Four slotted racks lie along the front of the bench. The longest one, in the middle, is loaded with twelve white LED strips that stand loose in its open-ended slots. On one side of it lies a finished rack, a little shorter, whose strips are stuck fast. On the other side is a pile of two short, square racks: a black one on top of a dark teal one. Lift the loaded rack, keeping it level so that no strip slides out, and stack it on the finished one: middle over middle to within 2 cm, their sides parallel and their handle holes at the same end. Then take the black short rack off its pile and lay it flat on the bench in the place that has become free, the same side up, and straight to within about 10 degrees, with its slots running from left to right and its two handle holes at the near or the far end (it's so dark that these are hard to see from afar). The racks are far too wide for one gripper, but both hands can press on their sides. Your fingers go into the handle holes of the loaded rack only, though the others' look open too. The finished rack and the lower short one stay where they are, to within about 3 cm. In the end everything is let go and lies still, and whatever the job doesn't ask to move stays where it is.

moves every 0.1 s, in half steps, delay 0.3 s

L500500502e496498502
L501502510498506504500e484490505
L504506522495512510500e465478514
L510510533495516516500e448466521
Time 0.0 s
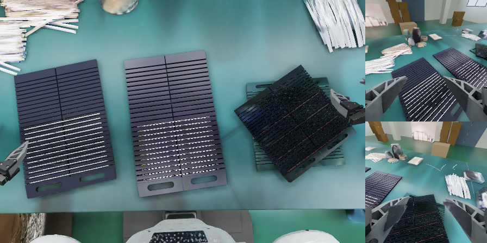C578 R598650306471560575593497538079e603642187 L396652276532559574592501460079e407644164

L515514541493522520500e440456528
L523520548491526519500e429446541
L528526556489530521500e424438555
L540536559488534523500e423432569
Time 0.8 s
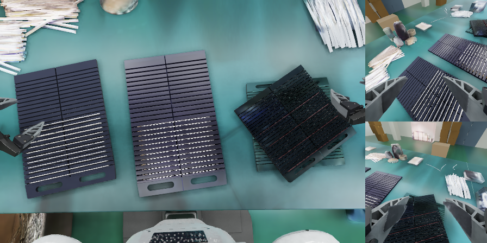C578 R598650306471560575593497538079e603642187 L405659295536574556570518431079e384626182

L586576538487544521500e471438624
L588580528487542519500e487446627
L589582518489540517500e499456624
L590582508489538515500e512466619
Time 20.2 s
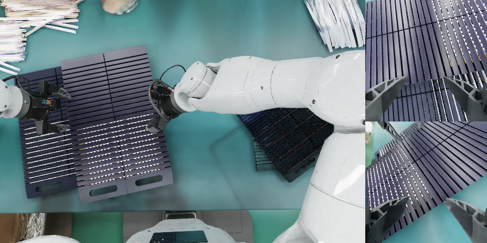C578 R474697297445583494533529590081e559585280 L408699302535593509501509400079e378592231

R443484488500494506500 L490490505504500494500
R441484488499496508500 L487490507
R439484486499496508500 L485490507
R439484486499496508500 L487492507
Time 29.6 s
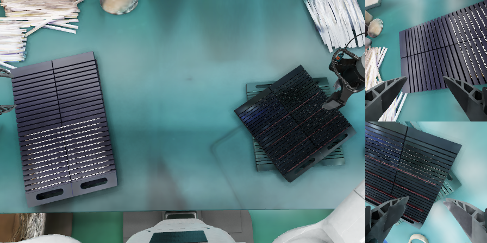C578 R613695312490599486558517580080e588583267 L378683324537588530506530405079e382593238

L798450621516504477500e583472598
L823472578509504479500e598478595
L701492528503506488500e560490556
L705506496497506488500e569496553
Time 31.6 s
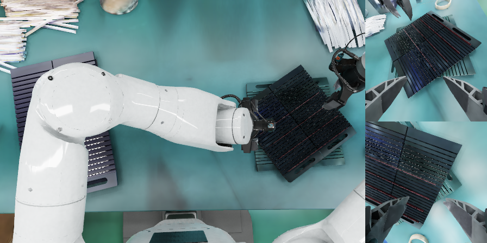C578 R613695312490599486558517580080e588583267 L555694287550585515498519402079e457591280

L504498496
L504500496
L502500498
hold
hold
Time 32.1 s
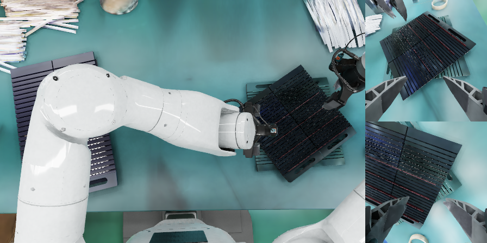C578 R613695311490599486558517580080e588583267 L555694287550585515498518402079e458592280

hold
R500510500 L502512500
R498522500 L504524500
R496528500 L502532502e526500494
R496528500 L500532504e531494492
R498526502 L495530508
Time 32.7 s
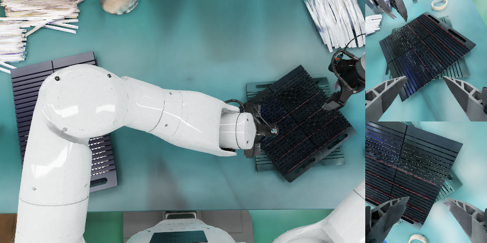C578 R613697311490599486558517580080e588584267 L556696286551585515499518402079e460592280

R496526502 L498530506
R494528500 L502532502
R494520500 L502522502e521502493
R494512500 L502516504e522494494
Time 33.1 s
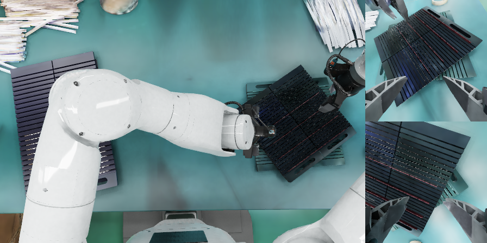C578 R613702311490599486558517580080e588588268 L556702287551585515499518402079e464593279

R492510499 L503512510
R490508497 L503510510
R488504497 L504506506
R490500499 L504504502
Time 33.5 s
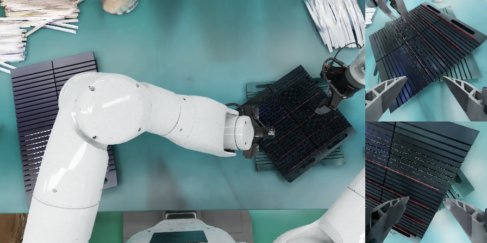C578 R612705310491599486557517580080e588589269 L557705288551585515499518402079e467594279

R492498499 L504502504
R492498499 L504502504
R492498499 L504502504e512494495
R492498499 L504500504e512492495
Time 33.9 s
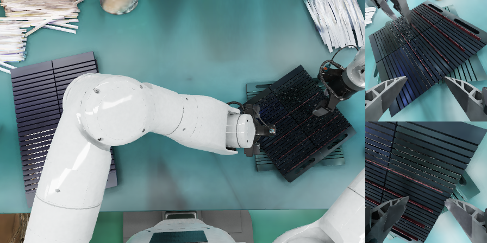C578 R610706309490599486557517580080e588589269 L559706288551585515499518402079e468595278

R490498497 L503496510
R488500497 L505494512502498498500
R486500495498500504500 L505492514
R486500495 L507492515
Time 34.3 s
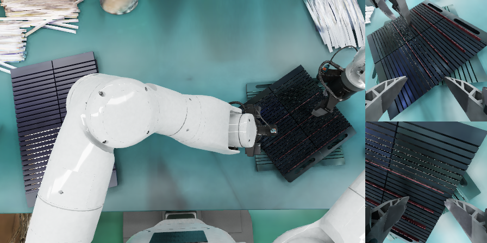C578 R610706309491599487558516580080e588588268 L559706288550585514498517401079e470594278

R484502495 L507492517
R484500495 L509488517504498496500
R482498495 L509484519502498494500
R482492495 L511480519501498492500
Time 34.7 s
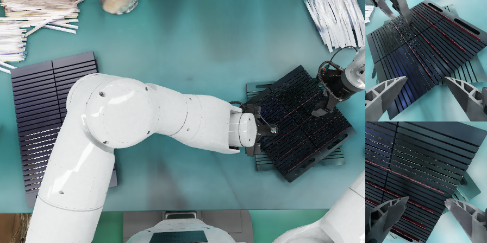C578 R610706309491599487558516580081e588588268 L559706288550586514498517401079e470594278

R482490493 L511476519499498490500
R484486493 L513472519497498490500
R484482495 L513468519497498490500
R484476497 L515462521501498490500
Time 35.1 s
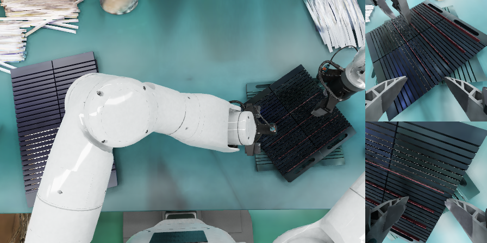C578 R610705309491599487558516580081e588586268 L559706288551585512499514401079e468594278

R484472495 L515456521503498492500
R484474493496498504500 L513458517502498494500
R482478493496498506500 L513460517504498494500e498472494
R482488493496498506500 L511470517504498494500e502480494
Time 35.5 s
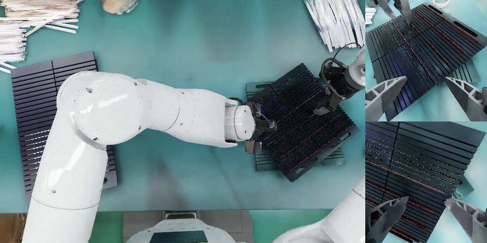C578 R610701309491599488558515580081e588584267 L559702289554584509499511401079e466592278

R482496493 L511480519504500494500
R482500493 L511486519504498496500
R482500495 L511486519504498496500
R482500495 L511486521506498496500
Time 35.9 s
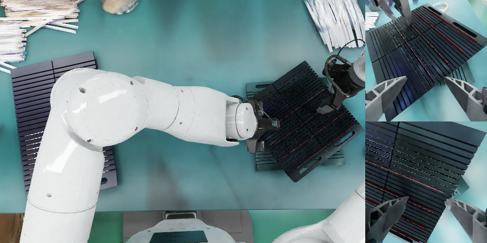C578 R610698309491599487558516580082e588582266 L559699288554584508499511401079e466590278

R482500495 L511484521504498494500
R482500495 L511484521504498494500
R482500495 L511486521504498494500
R482500495 L511486521504498496500
R482500495 L511486521504498496500
R482500495 L511486521506496496500
R482500495 L511484521506496494500
R482500495 L511484519504498494500
R484500495 L513484519504498494500
